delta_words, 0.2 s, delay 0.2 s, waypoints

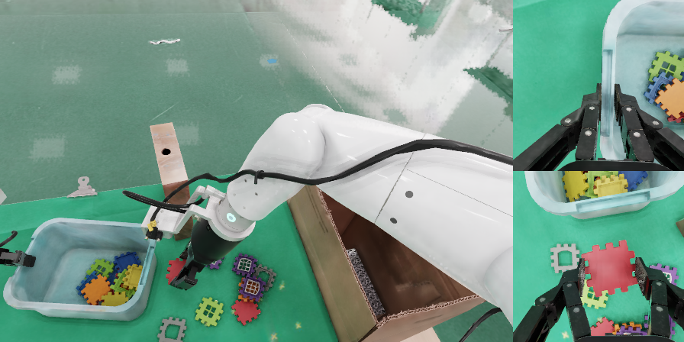R -92 608 238, -39 92 1, 16 5 99, 53. L -408 637 255, 7 95 31, 100 -7 -3, 13. Camera 745, 8 77 64, 100 -10 0

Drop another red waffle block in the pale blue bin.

R left 80 up 40 away 10 tipaway 7 ccw 1 tipleft 5 close 12 L near 1 tipaway 0 close 10
